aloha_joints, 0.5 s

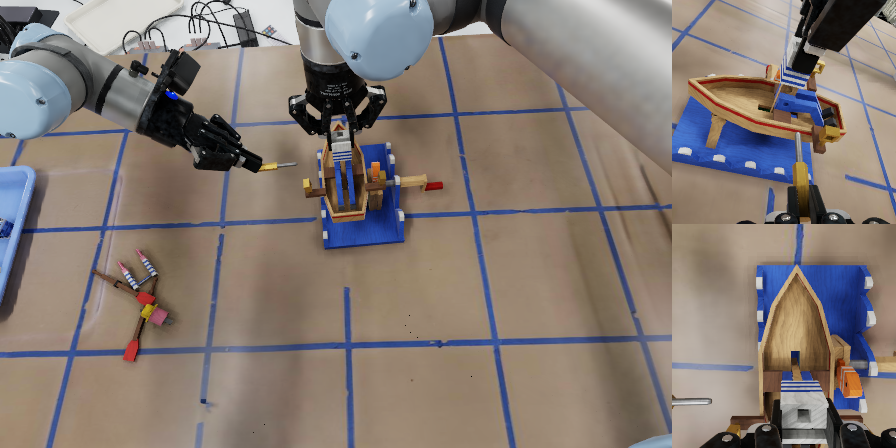R joints 111 -58 68 -96 -90 17, 598 -4 193, -9 -2 -100, 7 -100 1, 31. L joints -80 -117 -92 -91 43 98, 584 140 163, -20 -79 -58, -91 -6 40, 12. Camera 226 -16 698, 41 4 -91, -2 -100 -5
[-1.400, -2.043, -1.602, -1.581, 0.746, 1.709, 0.13, 1.934, -1.019, 1.194, -1.676, -1.571, 0.289, 0.35]

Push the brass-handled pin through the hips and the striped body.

[-1.400, -2.043, -1.602, -1.581, 0.746, 1.709, 0.00, 1.934, -1.012, 1.220, -1.703, -1.571, 0.290, 0.01]
